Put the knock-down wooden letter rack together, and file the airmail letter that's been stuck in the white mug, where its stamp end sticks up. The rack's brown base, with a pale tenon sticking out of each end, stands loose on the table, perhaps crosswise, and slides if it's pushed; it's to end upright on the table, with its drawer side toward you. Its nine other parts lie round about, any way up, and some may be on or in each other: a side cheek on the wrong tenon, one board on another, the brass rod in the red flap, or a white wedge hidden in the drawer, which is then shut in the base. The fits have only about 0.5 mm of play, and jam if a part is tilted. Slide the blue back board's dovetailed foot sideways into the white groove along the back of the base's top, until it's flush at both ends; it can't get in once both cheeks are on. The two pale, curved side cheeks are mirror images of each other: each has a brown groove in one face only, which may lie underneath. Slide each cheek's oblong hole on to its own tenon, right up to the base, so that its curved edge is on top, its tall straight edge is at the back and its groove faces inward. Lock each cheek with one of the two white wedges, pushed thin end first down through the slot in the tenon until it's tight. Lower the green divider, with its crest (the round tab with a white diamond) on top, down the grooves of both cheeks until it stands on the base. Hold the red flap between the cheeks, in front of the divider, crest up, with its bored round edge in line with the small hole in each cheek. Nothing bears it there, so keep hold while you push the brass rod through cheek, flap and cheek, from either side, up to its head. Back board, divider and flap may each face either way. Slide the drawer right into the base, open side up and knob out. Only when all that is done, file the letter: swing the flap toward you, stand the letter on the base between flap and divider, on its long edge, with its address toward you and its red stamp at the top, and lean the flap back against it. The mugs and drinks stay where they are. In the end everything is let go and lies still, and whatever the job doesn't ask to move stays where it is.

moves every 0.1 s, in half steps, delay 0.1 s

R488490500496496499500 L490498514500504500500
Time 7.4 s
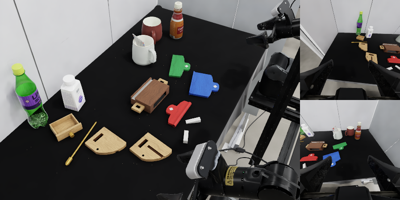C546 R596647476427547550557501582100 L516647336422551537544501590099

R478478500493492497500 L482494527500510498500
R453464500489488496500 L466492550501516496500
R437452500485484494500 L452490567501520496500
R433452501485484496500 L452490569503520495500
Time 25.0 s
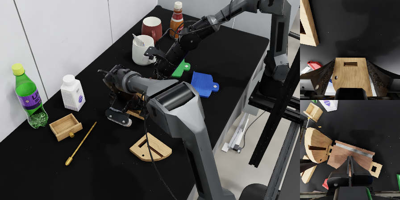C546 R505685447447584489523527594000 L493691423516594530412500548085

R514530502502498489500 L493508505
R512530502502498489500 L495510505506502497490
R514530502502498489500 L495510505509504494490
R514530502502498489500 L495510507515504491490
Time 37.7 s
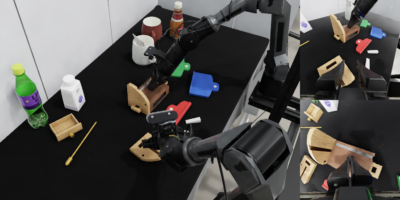C546 R505685447446584489522527594000 L518682394496562578599491512032

R516532501500500488500 L549514480497526509500
R516530501502500489500 L544512483497524507500
R516530501502500489500 L538512484497520507500
R516532501500500488500 L534510486499518506500
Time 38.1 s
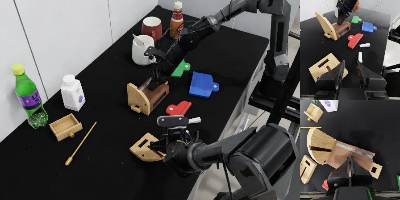C546 R505685447446584489522527594000 L524684391504563577600495500032

R516532501502498489500 L533510489499518506500
R516530499502498489500 L527508492499516504500
R518530499502498489500 L525508494499514504500
R516532501500498488500 L521510494498512502500
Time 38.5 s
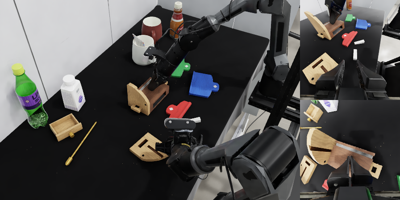C546 R505685447446584489522527594000 L529685389509564576599498490032

R516532501502498488500 L520512497498510502500
R518530499502498489500 L516510499500508502500
R518530499502498489500 L512510500500506500500
R516532501500498488500 L511510502500504500500
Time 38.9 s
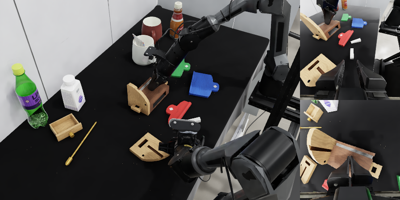C546 R505685447446584489522527594000 L532686388511564576599500485032

R516532501500498488500 L509510505
R518530499500498490500 L507510503
R518530499502498489500 L502510502
R518532499502498488500 L500510500
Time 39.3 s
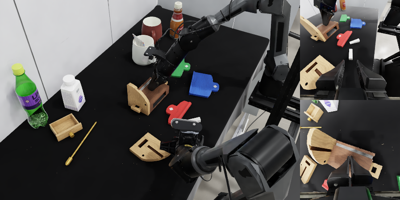C546 R505685447446583489522527594000 L533686389512563577599501484032

R518532499500500488500 L502510500
R516530501502500488500 L502508500
R516530501502500488500 L502508500
R516530501502498489500 L500508498
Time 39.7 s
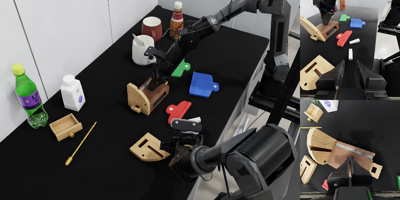C546 R505685447446583489522527594000 L533686389512563577599500484032

R518532501502498489500 L500506498
R518532501502498489500
R518532501502498488500
R516530501502498488500
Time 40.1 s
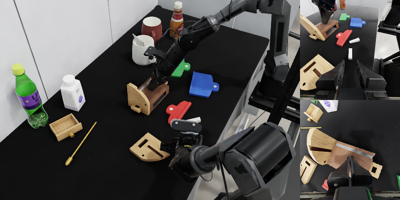C546 R505685447446584489522527594000 L533687389513564576599500484032

R518530501500498490500
R518532501500498490500
R518532499502498488500
R518532499502498488500
R518530499500500488500
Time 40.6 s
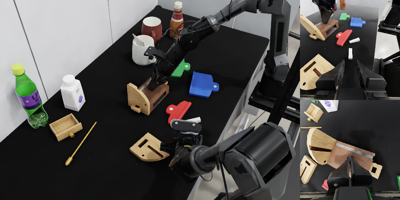C546 R505685447446583489522527594000 L533687389512564576599500484032

R518530501502498488500 L499504508
R518532501502498488500 L499508518
R518532501502498488500 L501514528
R518530501502498488500 L498514535
R518532501502500488500 L496510537505500503500
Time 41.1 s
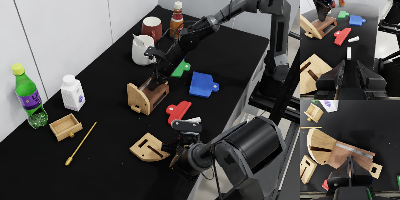C546 R505685447446583489522527594000 L534691391514565575599498483032

R518532501500500488500 L493502532507500503500
R518532501502498488500 L495500529507500503500
R518532501502498488500 L497496529507500503500
R518532499502498488500 L497496529509500503500
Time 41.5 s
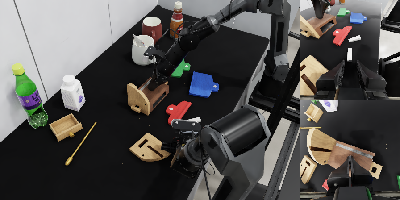C546 R505685447446583489522527594000 L534694394513566574599499484032

R518530499502498489500 L497496529508500501500
R518532501502498488500 L496494527508500501500
R518532501502498488500 L496492527508502501500
R518530501502498489500 L498492525506502501500
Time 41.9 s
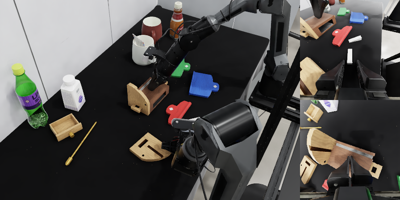C546 R505685447446583489522527594000 L534695396513565575599499484032

R518530501502498489500 L497492519506500501491
R518532501502498488500 L496492515504500501491
R518532501502498488500 L496492511504500501495
R518532501502498488500 L498492511
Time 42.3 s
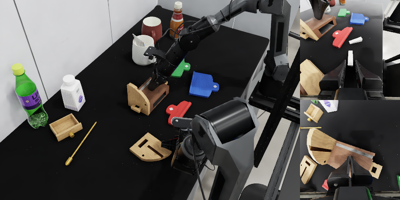C546 R505685447446583489522527594000 L534695397512565575599499484023

R518532501502498488500 L498492511
R518532501502498488500 L500492510
R518530501502498489500 L499494508504502499477
R518530501502498489500 L499496504502500500477
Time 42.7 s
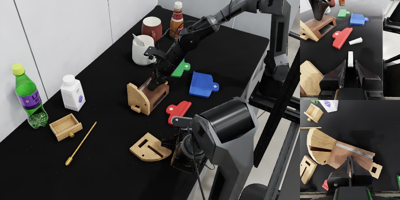C546 R505685447446583489522527594000 L534694398513564575599500484013

R518532501502498488500 L498496502502500500488
R518532501502498488500 L498498502502500500488
R518532501502498488500 L498498500502500500488
R518530501502498488500
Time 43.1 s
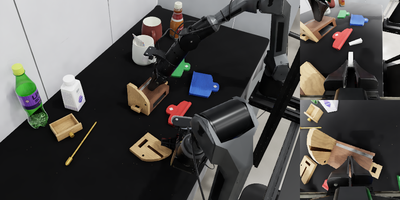C546 R505685447446583489522527594000 L534694398513564576599500483013

R518532501502498488500
R518532501500498488500
R518530501502498488500
R518532499502498489500
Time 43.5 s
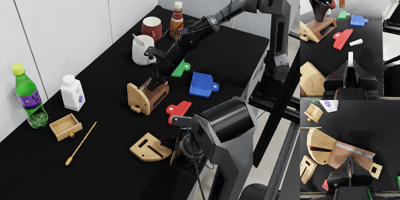C546 R505685447446583489522527594000 L534694398513563576599500484013

R518532499502498488500
R518532501500500488500
R518530501502498488500
R518532501502498488500
R518532501500500488500
R518532501500500488500
R518532499500500488500
R518532499502498488500
R518530499502498488500 L502490500
R518530501500500488500 L502480500
R518532501500498488500 L500464500
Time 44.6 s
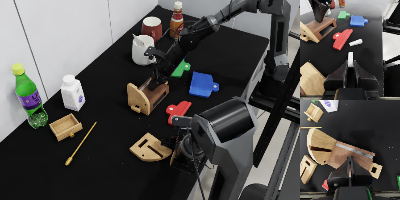C546 R505685447446583489522527594000 L534693398513563576599500483013

R518532501502498488500 L496450501
R518532499502498488500 L487448504498492500490
R518530499502498488500 L477452506498486500490
R518532501500500488500 L459464509498476500490
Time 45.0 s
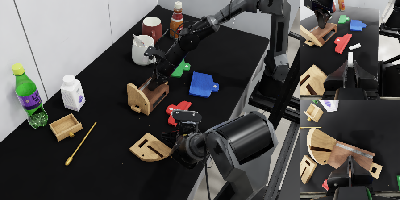C546 R505685447446583489522527594000 L533686399512563576599500485013

R518532501500500488500 L449470512500472498490
R518532501502498488500 L439474514499466496490
R518530499502498488500 L434476517499462496490
R518530499500500488500 L424476517501458494490
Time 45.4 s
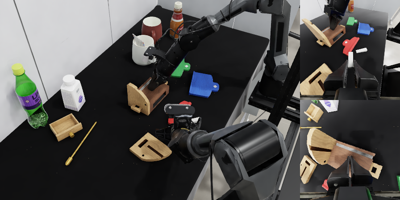C546 R505685447446583489522527594000 L526682401502564577600498499013

R518532501500500488500 L415474516501452492490
R518532501502500488500 L411474515502448489490
R518530501502498488500 L411478511500446488490
R518532501500500488500 L414484504501446484490
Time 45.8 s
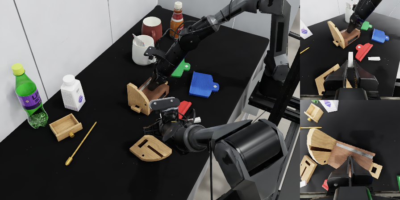C546 R505685447446583489522527594000 L515679403488563576598495520013

R518532501502498488500 L417486501501446484490
R518530499502498488500 L422488497501448482490
R518530499502498488500 L426490494501448480490
R518532501502498488500 L430492491501450480490
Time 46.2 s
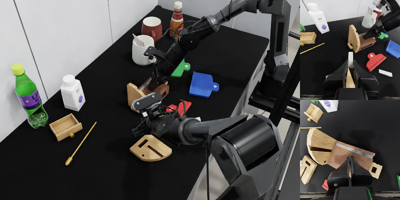C546 R505685447446583489522527594000 L502677403473565571588487546013

R518532501502498488500 L434494491503450479490
R518532501502498489500 L439496488502450477490
R518532501502498488500 L443498487502450475490
R518530501502498488500 L449500486502450473490
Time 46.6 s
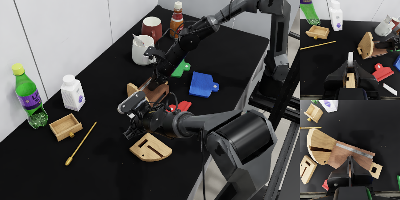C546 R505685447446583489522527594000 L492676402462568563570477568013

R518530501502498488500 L453502485501452471490
R518532501502498488500 L461504484503454471490
R518532501502498488500 L465506483503456469490
R518532501502498488500 L473508486503458469490
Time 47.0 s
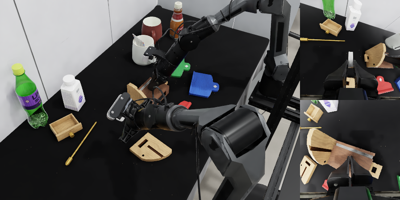C546 R505685447446583489522527594000 L485677400457573553546466582013

R518530501502498488500 L478510487503460469490
R518530501502498489500 L484512490503460467490
R518532501502498488500 L489512492504460465490
R518532501502498488500 L495512495506462463490
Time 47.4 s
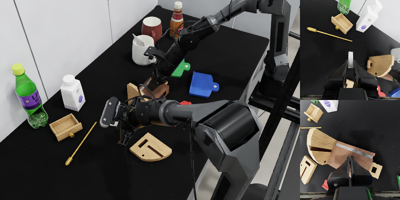C546 R505685447446583489522527594000 L482679399459579545521460589013

R518530501502498488500 L498510498506462463490
R518532501502498488500 L505510503506464461490
R518532501502498488500 L507510505508466460490
R518532501502498488500 L512508510509468458490
